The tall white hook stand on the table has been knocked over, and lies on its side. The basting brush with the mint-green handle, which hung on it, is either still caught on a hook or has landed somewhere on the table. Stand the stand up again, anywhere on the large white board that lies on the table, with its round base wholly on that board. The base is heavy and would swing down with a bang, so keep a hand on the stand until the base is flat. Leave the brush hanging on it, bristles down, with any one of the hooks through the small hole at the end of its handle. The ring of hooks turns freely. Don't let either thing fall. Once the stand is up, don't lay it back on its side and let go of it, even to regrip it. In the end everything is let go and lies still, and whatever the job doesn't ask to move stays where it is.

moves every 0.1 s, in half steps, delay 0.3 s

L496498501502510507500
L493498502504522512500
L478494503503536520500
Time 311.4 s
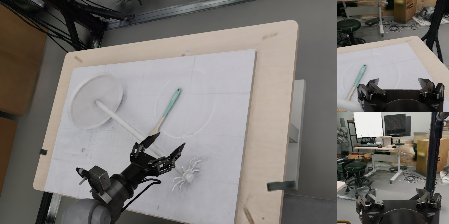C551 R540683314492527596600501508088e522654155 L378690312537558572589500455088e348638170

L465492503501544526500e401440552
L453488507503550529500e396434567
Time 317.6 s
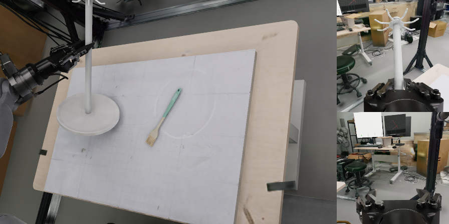C551 R540683314492527596600501508088e522654155 L326656386565542563569501428019e309594260

L437474476519462488490
L439474464522464486490
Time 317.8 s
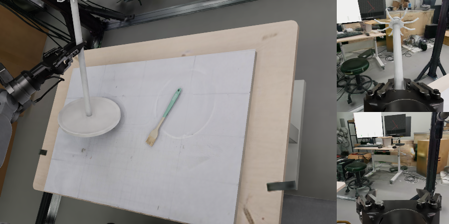C551 R540683314492527596600501508088e522654155 L319654387557536574579501439019e307595252

L447472441526474486490
L456470425530484487490
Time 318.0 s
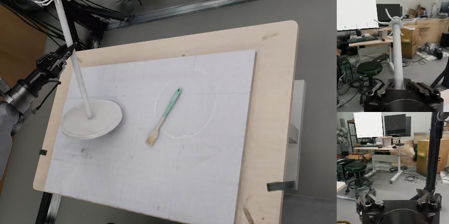C551 R540683314492527596600501508088e522654155 L312651385547528584587502451019e305597243

L463476425523492489490
L471478432515498493490
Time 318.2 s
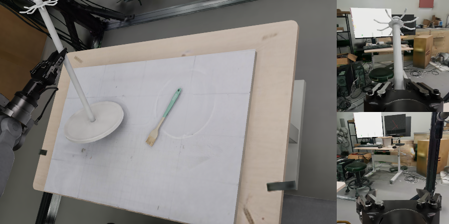C551 R540683314492527596600501508088e522654155 L306649380539518590592501460019e305598234

L482476455508500496490
L487472472
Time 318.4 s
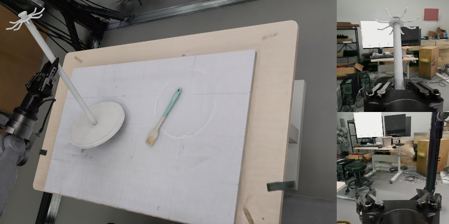C551 R540683314492527596600501508088e522654155 L302646372536509593593501464019e305599227

L499464491
L501462498
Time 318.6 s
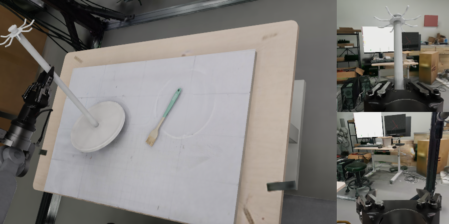C551 R540683314492527596600501508088e522654155 L300646366536507593593500464019e305600223

L501470503
L499480502
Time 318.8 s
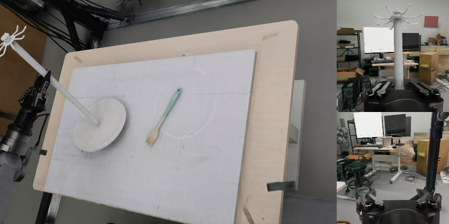C551 R540683314492527596600501508088e522654155 L299644365536507593593500464019e305600220

L497488501
L497490501
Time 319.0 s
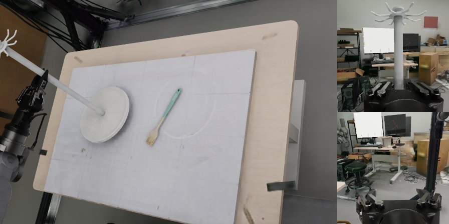C551 R540683314492527596600501508088e522654155 L300641365537506593593500463019e306600220

L497490501
L497490501
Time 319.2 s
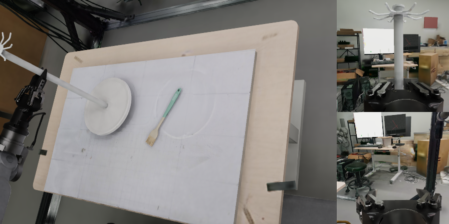C551 R540683314492527596600501508088e522654155 L300641365537506593593500463019e306600219

L499492502
L499494502
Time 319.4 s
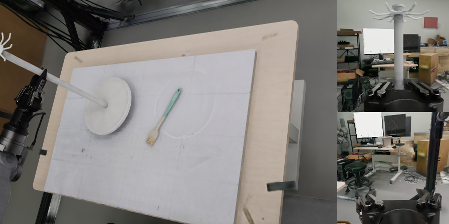C551 R540683314492527596600501508088e522654155 L300641365536506593593500463019e306600219

hold
hold
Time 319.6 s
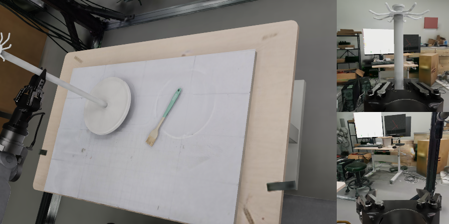C551 R540683314492527596600501508088e522654155 L299641365536506593593500464019e306600219

hold
hold
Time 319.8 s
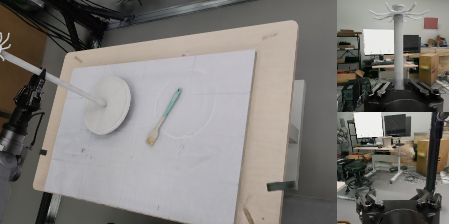C551 R540683314492527596600501508088e522654155 L299640365536505593593500464019e306600219

hold
L500514500
L501526498
L501538498
L501538498
L499532496502500501490
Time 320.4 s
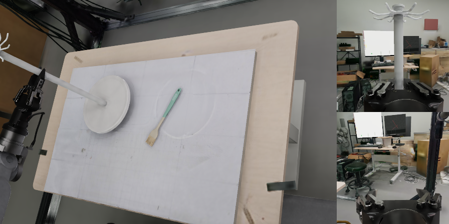C551 R540683314492527596600501508088e522654155 L299642365536504593593501464019e306600220

L500530489503500499490
L496526486503500497490
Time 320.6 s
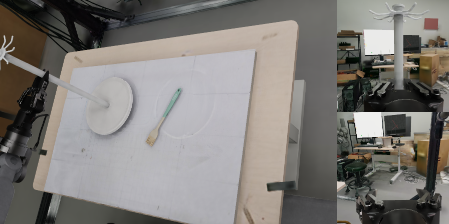C551 R540683314492527596600501508088e522654155 L299645365536504593593501464019e305601221

L496522486505500498490
L496514492
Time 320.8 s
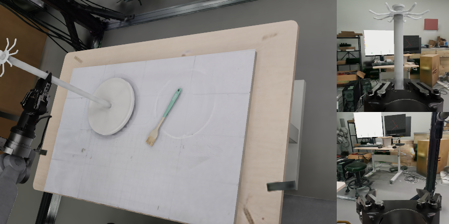C551 R540683314492527596600501508088e522654155 L299647364536503593593501464019e305601222

L499514496
L501514496
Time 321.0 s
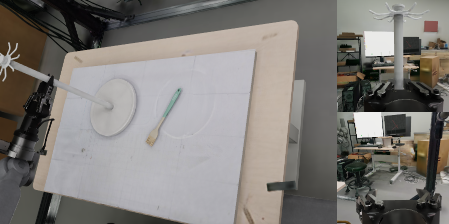C551 R540683314492527596600501508088e522654155 L298648363536499593593501464019e305601222

L501514496
L501514496
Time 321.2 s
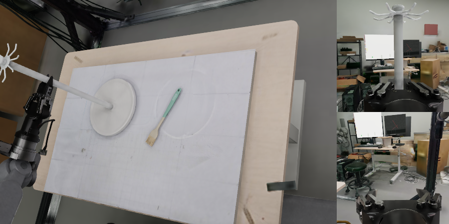C551 R540683314492527596600501508088e522654155 L298648363536498593593501464019e305602223

L501514496
L501514496
L499512496
L499512496
L499510496
L499510497
L499510497
L499510496
L498510495
L499510496
L498510495
L498510495
L498510495
L498510495497500501526
L498510495497500501526
L497506497498500499521
